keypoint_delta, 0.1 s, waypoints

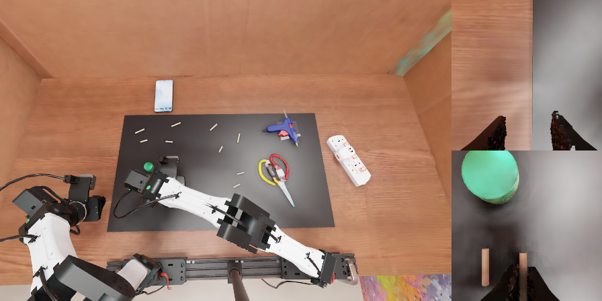R -170 827 196, 3 93 37, 100 -5 3, 4. L -398 762 120, -1 91 41, 100 0 2, 30. Camera 853, 1 93 36, 100 -1 0

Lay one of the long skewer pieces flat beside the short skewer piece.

R491497502498495510489497509 L500502499507500500498501500
